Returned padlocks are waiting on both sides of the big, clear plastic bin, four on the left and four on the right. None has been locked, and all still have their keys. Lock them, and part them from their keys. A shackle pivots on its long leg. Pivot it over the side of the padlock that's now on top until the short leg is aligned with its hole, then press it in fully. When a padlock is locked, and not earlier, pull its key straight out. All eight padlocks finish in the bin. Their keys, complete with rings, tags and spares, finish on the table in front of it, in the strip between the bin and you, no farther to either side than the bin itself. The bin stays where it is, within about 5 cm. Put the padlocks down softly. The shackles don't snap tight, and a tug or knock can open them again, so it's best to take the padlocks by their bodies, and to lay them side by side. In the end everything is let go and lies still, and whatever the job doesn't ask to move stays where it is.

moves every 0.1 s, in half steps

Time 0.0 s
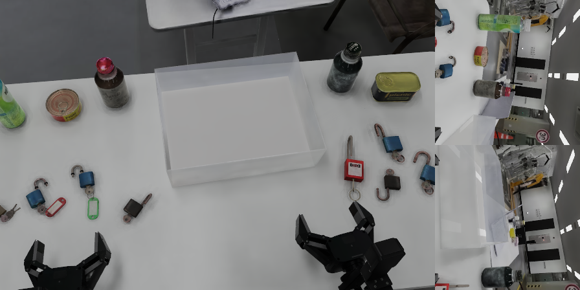C561 R546695329471511595595514528107e575653199 L427696315489503599599489511107e456657190

R492490495498490498494 L508502505490506501494
R485480490494482495494 L517506510478514500494
R472456479489462491477e605482493 L532504518459530506482e409480466
R457440467485444486480e644472507 L548508525441542510485e367476486
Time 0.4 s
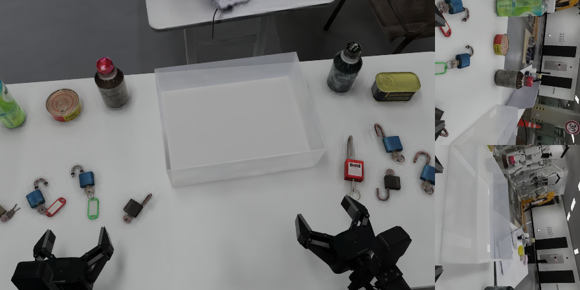C561 R541690326453519586588513545091e586651199 L431700318503528596600490499094e446655188

R450426460490432479467 L555500528436550519475
R446422460490430479477 L559500534433554521483
R450420464492432477467 L558496540435556527475e380480648
R453416469497432475477 L553492546436558533483e395466694
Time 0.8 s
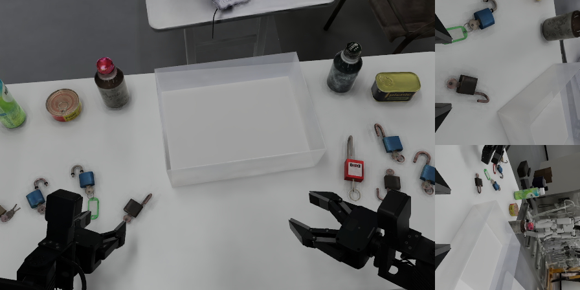C561 R530676316421536550556508582053e610644211 L444705321527573563594495466065e424651204

R453416469501430476467 L541498549454546531482e437462678
R453416471503430476477 L526508553473532525490
R455422473505434476470 L521524528485518512494
R456424475509436477480 L508516523497506506500
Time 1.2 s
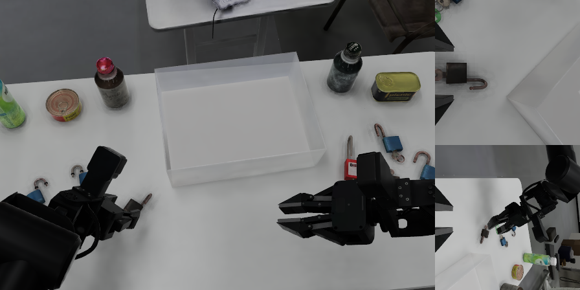C561 R521662308414551506509504599015e620638235 L449708328526586543586500448051e417646229

R467444484508454485481 L501512506
R478460496507472491490 L502504502
R490484497505488494500
R498494504
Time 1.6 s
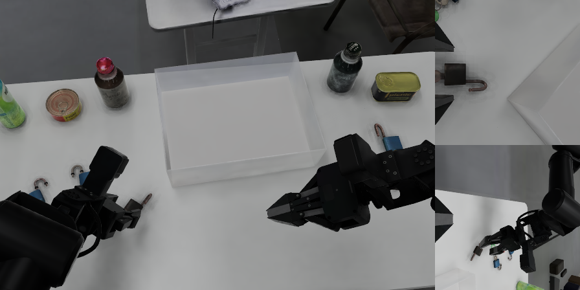C561 R517655306417556493492500600000e620634247 L449709329526587543585500448051e418646229

hold
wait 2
L504514502
L509526507
L511532509
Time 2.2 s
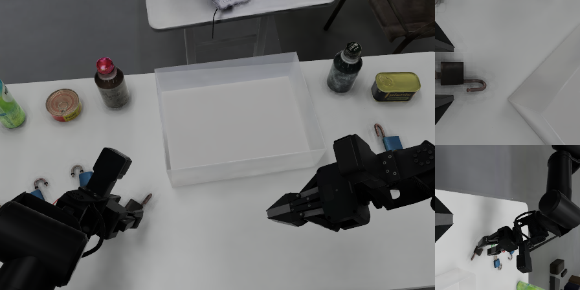C561 R517655306417556493492500600000e620634248 L450713330526587543585500448051e419646230

L511530513
L505520509500500500490
L504510504500500500490
L500504504500500500471
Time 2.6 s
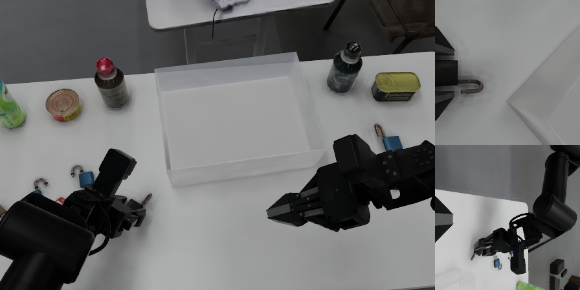C561 R517655306417556493492500600000e620634248 L451716331526587543585500448043e421647232

L502502502500500500475
L502500502500500500484
L502502500500500500488
L500490500500500500488
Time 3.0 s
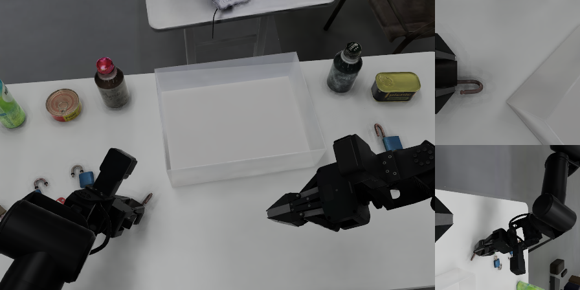C561 R517655306417556493492499600000e620634248 L451716331526587542585500448031e420647232

L500478500500500500488
L508448499504504498490
L516426498506510497490
L544418487513524489490
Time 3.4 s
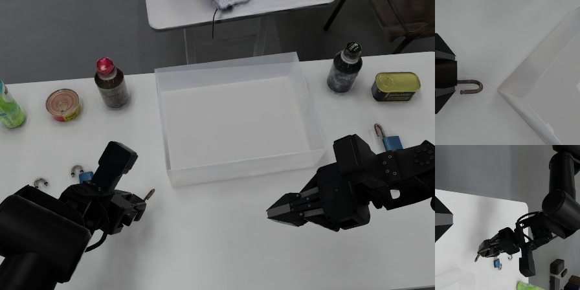C561 R517655306417556493492499600000e620634248 L454708331529586543583500445031e418646231

L565416479520536486490
L576420468520542482490
L584422465520546480490
L586422463518546478490
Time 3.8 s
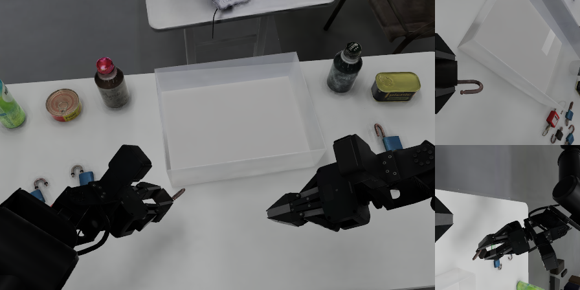C561 R517655306417556493492499600000e620634248 L472687325557571541559500419031e410641226

L586422463514546477490
L586422465513546475490
L586418469513546473490
L581422473511544473490
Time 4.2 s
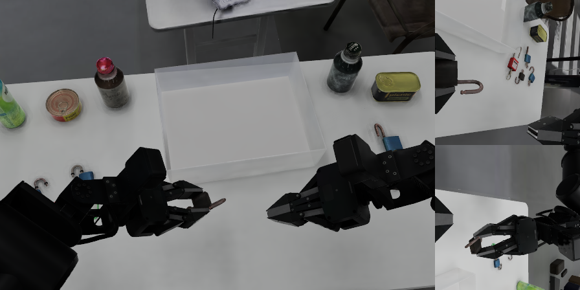C561 R517655306417556493492499600000e620634248 L491671317581555523528499404031e408639228

L579426474509542475490
L556446484506528483490
L535464494503518488490
L516482498501508494490
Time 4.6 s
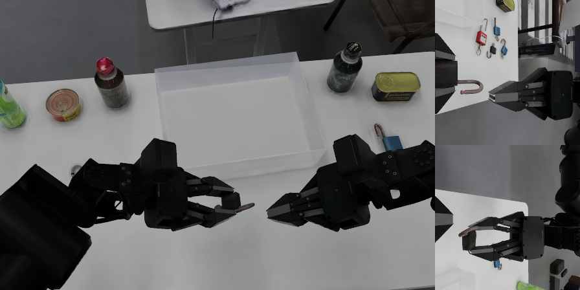C561 R517655306417556493492499600000e620634248 L501662313589544508509500400031e411640233

L506492501
hold
hold
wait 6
R478516498498500502500
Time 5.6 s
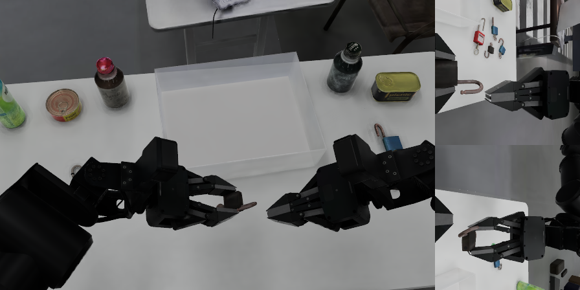C561 R516656306417556493492499600000e620634248 L502661313589544508509500400031e411640234

R456532495496502504500
R456520495496500504500
R470500497
R474476503
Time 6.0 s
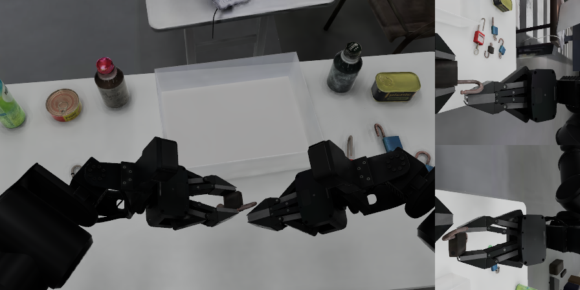C561 R509658306417555493492502600000e615637250 L502661313590544508509500400031e411640234

R470460503
R474464521
R479478542
R492496551
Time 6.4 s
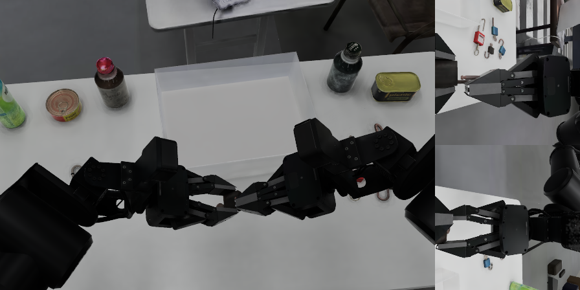C561 R505653310417555492492501600000e611638256 L502661313589544508509500400031e411640234

R500506552
R505512533
R505510513
R506506503
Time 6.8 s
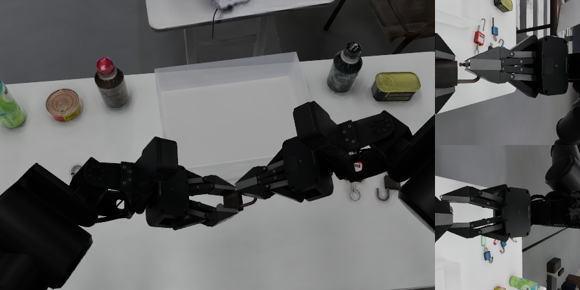C561 R505654316416554493492501600000e609637259 L502661313589544508509500400031e411640234

R508504503
R524488499
R541472496
R537490492
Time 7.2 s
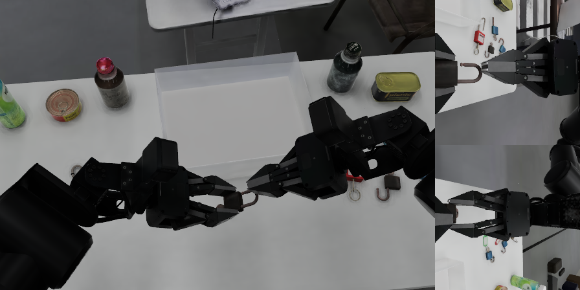C561 R510651316417555493492501600000e612635258 L502661313589544508509500400031e411640234

R525514489
R501526488
R485524494
R480518496
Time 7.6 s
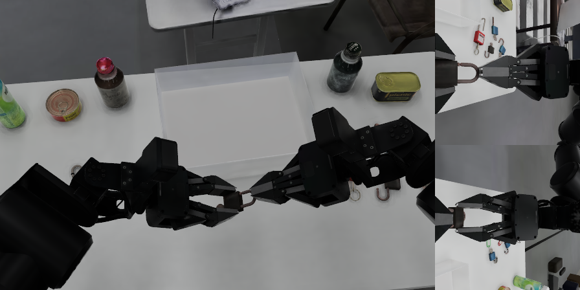C561 R511655314417555493492501600000e613636255 L502661313589544508509500400031e411640234

R486512497
R492506497
R496506498
R506502499
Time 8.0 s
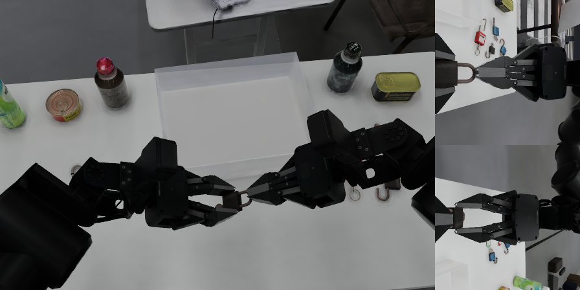C561 R510655315417555493492500600000e612636255 L501661313589544508509500400031e411640234

R516498498
R532508499
R542516502
R528516501
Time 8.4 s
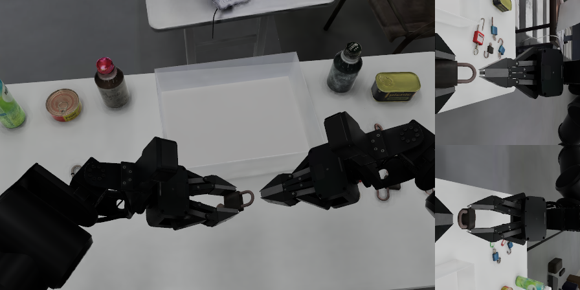C561 R515657315416554493491500600000e616635253 L502661313590544508509500400031e411640234

R510506501
hold
hold
R504502500497500512514 L502500500501500490490
R506504501498500522508 L506500501502500480490
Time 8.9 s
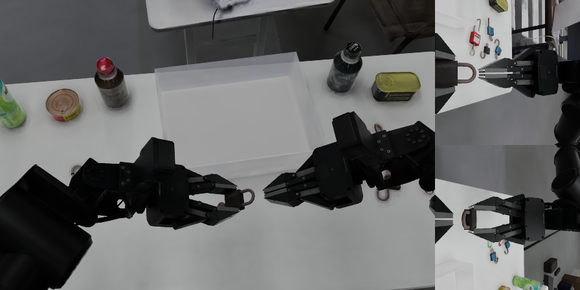C561 R516657315415552492491500600003e616635251 L502660314591541508508501400031e412640233

R506516499495502532515 L506504499499500470490
R504516496494502542510 L508502499500500464490
R496536498493502548524 L508504501500498462490
R488550497493504550519 L510504499501498458490
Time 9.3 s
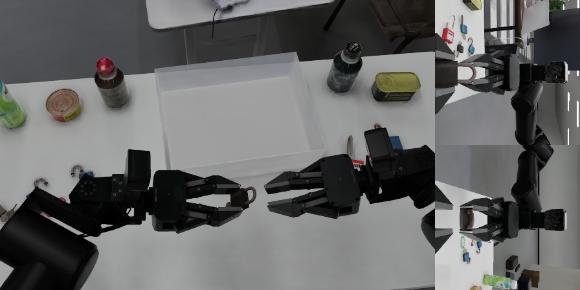C561 R516659315404525491491499600023e612642243 L504659314598517508508501400031e418646229

R480554496491504549511 L510504499501500458490
R478550496491502547500 L510504501501500458490
R480538498493502544500 L508500503502498462490
R482524500496502542500 L508502503502498466490
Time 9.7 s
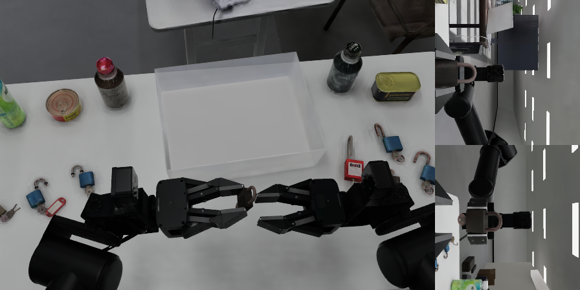C561 R513668313401490492492500600033e594652240 L506659314599487508508501400031e430652228

R485508504497502530500 L506502503501498474490
R485500506496502518500 L504502502500498484490
R477490504499502510500 L500500500499500492490
R464490498e499498508
